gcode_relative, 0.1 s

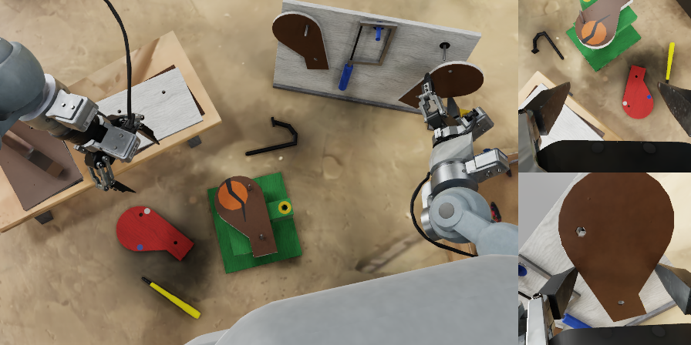R 440 -389 190, 90 -26 -36, -44 -64 -63, 83. L 372 191 282, -29 -41 -87, -82 57 0, 92. Camera 112 45 1191, 22 -5 -97, -21 -98 0

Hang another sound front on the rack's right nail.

T1 G91 G1 X0.4 Y1.1 Z-0.9 A0.2 B0.1 C-0.2 S42.3
T2 G91 G1 X0.0 Y0.0 Z0.0 A0.0 B0.0 C0.0 S93.4
